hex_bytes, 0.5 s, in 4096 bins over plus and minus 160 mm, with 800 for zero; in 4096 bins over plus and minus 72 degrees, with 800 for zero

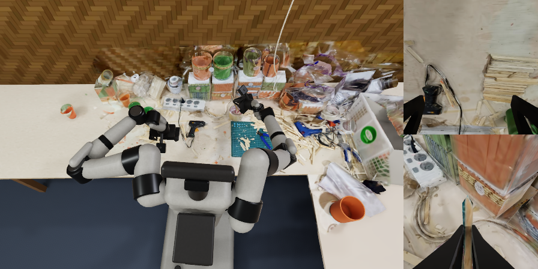R 187 1099 798, -63 53 57, 67 0 74, 8. L -169 1028 525, 1 100 2, -100 1 5, 89. Camera 1207, 0 88 47, 100 0 0

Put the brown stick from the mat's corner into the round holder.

7228168407F67FC7FFBCA800800800800800800024
